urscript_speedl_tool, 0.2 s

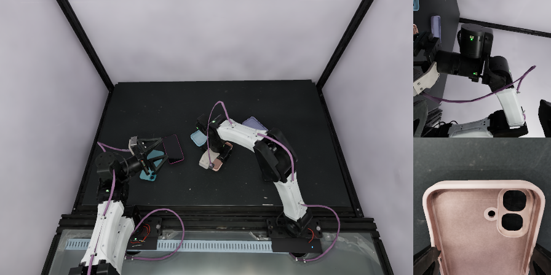R 16 909 449, -3 100 0, -85 -2 52, 76. L -181 707 378, 83 4 56, -5 -99 15, 93. Camera 940, -3 86 52, 100 3 0

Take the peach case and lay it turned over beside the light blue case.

speedl(in_tool([0.000, 0.000, 0.000, 0.01, 0.02, -0.01]), a=5) # right
rq_move(65) # right
speedl(in_tool([0.000, 0.000, 0.000, 0.00, 0.00, 0.00]), a=5) # left
rq_move(0) # left
